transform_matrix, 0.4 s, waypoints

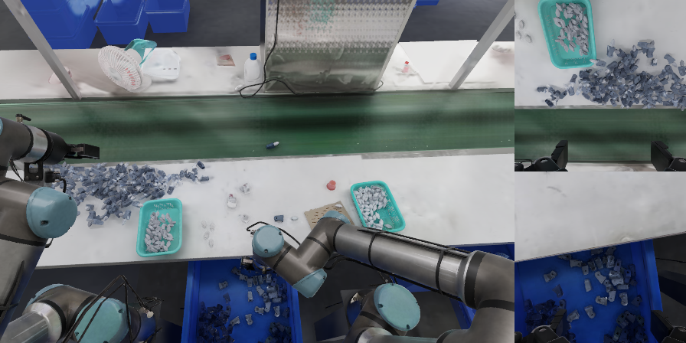R 140 -44 77, 0 0 -100, -17 -98 0, 88. L 381 440 428, 48 -1 -88, 2 100 -1, 87. Camera -93 -2 1047, 54 -4 -84, -5 -100 1
right matrix: 0.985 -0.174 -0.001 0.140 -0.174 -0.985 0.001 -0.044 -0.001 -0.001 -1.000 0.077; gripper: 0.088
left matrix: -0.878 0.015 0.479 0.381 0.009 1.000 -0.015 0.440 -0.479 -0.008 -0.878 0.428; gripper: 0.087

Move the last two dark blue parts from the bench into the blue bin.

right matrix: 0.985 -0.173 0.000 0.141 -0.173 -0.985 0.002 -0.044 0.000 -0.002 -1.000 0.139
left gripper: 0.088
